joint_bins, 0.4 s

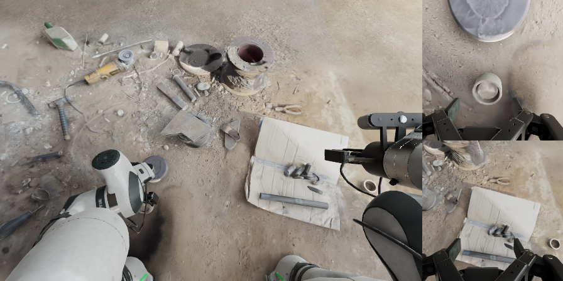R joints -2 -64 -8 -163 -6 126 -5, 345 -360 390, 46 -1 -89, -1 -100 0, 89. L joints 51 -24 -70 -169 -41 142 26, 259 276 74, -18 2 -98, -10 -100 0, 89. Camera 150 3 893, 42 -1 -91, -1 -100 0

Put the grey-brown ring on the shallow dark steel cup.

128 128 128 128 128 128 128 253 234 172 31 124 165 179 101 255
